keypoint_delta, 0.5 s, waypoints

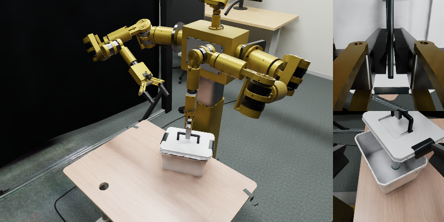R -27 682 1092, 60 56 -58, -69 0 -72, 90. L 101 759 917, -2 100 -3, 24 3 97, 7. Camera 1000, 0 56 83, 100 0 0

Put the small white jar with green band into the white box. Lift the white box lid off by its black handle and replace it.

R500500500503500504498501497 L500538551503499499505501513
